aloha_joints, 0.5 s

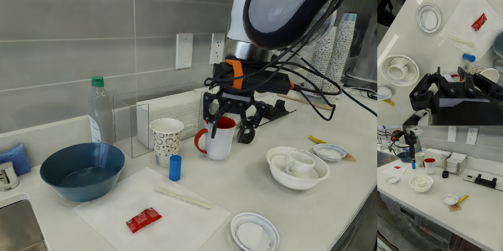R joints -11 5 18 -130 2 136 53, 534 80 126, 3 6 -100, 72 69 6, 60. Camera 221 490 396, 66 -61 -44, -65 -76 6
[-0.186, 0.080, 0.317, -2.261, 0.035, 2.380, 0.929, 0.67]

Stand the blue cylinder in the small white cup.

[-0.096, 0.271, 0.335, -2.020, -0.102, 2.285, 0.995, 0.68]
